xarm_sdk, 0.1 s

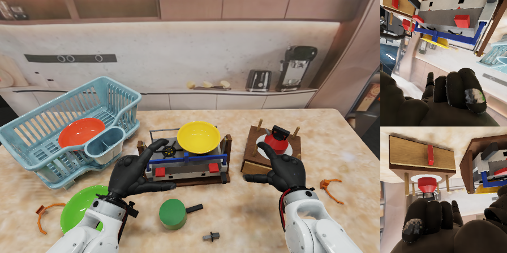R 453 -214 149, 50 58 -64, -86 43 -29, 93, tips -49 -97 190, -37 -205 190, -10 -140 106, 3 -137 95, 18 -130 87. L 398 68 221, 29 -92 -28, 94 21 28, 94, tips -47 98 184, -42 213 185, -15 141 92, 4 140 85, 17 139 81. Camera 92 -13 692, 70 2 -71, 2 -100 -1
right.set_servo_cartesian([452.7, -214.5, 149.1, -155.9, 45.3, -98.8])
right.set_gripper_position(850)
right.move_thumb(-48.5, -97.0, 189.9)
right.move_index(-37.5, -204.9, 190.3)
right.move_middle(-9.6, -140.3, 105.7)
right.move_ring(3.1, -137.3, 94.9)
right.move_little(18.3, -130.3, 87.4)
left.set_servo_cartesian([397.5, 67.9, 220.9, 134.6, 66.7, 59.9])
left.set_gripper_position(850)
left.move_thumb(-47.0, 97.6, 184.4)
left.move_index(-42.2, 213.3, 184.9)
left.move_middle(-14.6, 140.8, 92.0)
left.move_ring(3.7, 140.2, 85.1)
left.move_little(17.1, 139.1, 81.5)

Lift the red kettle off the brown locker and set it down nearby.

right.set_servo_cartesian([461.6, -221.2, 153.7, -158.1, 45.4, -101.2])
right.set_gripper_position(762)
right.move_thumb(-44.4, -100.0, 191.0)
right.move_index(-33.9, -201.5, 191.0)
left.set_servo_cartesian([401.7, 79.0, 221.0, 137.9, 65.2, 61.8])
left.set_gripper_position(800)
left.move_thumb(-45.6, 98.7, 184.9)
left.move_index(-40.1, 211.9, 185.3)
